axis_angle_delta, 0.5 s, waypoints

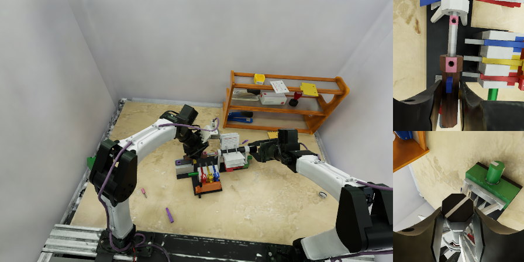R 397 -171 111, 63 27 -72, -71 -18 -68, 38. L 339 70 113, 7 -58 -81, -95 -29 13, 22. Camera -83 53 819, 62 4 -79, 8 -100 2

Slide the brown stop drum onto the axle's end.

right position: -0.2 0.2 0.0; rotation: 0.27 0.10 0.96 0.4; gripper: 2.3
left position: 0.3 -1.1 0.2; rotation: -0.74 -0.49 -0.47 3.0; gripper: 0.8
